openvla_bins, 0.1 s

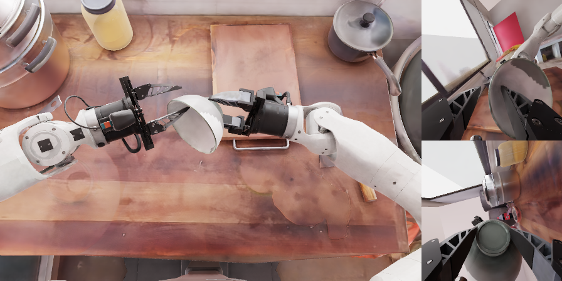R 7 -67 659, -98 -19 -4, -13 49 86, 60. L -65 -84 611, 92 -33 19, 29 94 19, 39. Camera 866, 1 -29 -96

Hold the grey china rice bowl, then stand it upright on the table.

128 128 128 128 128 128 60 128 128 128 128 128 128 107
